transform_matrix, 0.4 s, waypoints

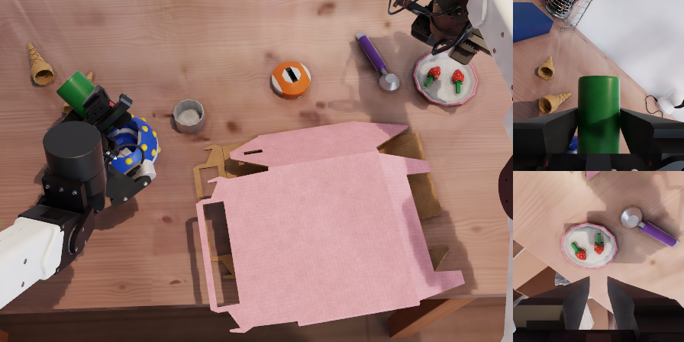R 509 -277 117, 24 -22 -95, 63 78 -2, 20. L 424 242 144, 92 9 -37, 31 -75 58, 43. Camera -2 29 885, 39 -2 -92, -4 -100 0
right matrix: -0.738 0.629 0.244 0.509 0.590 0.777 -0.217 -0.277 -0.326 -0.016 -0.945 0.117; gripper: 0.020
left matrix: 0.230 0.305 0.924 0.424 0.651 -0.754 0.087 0.242 0.723 0.582 -0.372 0.144; gripper: 0.043

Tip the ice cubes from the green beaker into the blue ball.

right matrix: -0.741 0.625 0.246 0.509 0.591 0.781 -0.203 -0.278 -0.319 -0.005 -0.948 0.118
left matrix: 0.369 0.434 0.822 0.428 0.802 -0.595 -0.046 0.249 0.470 0.676 -0.568 0.133; gripper: 0.030
